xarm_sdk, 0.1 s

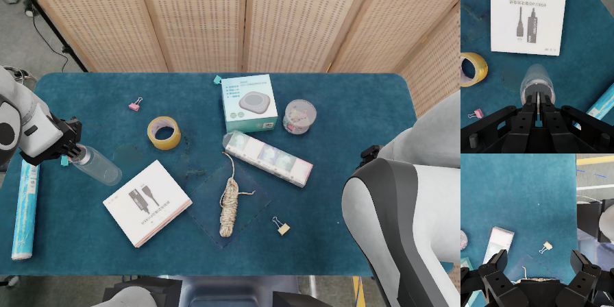R 321 -250 302, -3 -2 -100, -100 1 3, 85. L 370 406 244, -1 -1 -100, -79 61 0, 3. Camera 173 1 840, 36 4 -93, 11 -99 0
right.set_servo_cartesian([320.7, -250.2, 302.2, 178.3, -0.9, -90.6])
right.set_gripper_position(849)
left.set_servo_cartesian([370.4, 405.9, 243.8, 179.8, -0.6, -127.4])
left.set_gripper_position(31)

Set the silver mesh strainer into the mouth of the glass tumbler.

left.set_servo_cartesian([375.7, 409.6, 232.9, 179.7, 0.0, -127.3])
left.set_gripper_position(2)
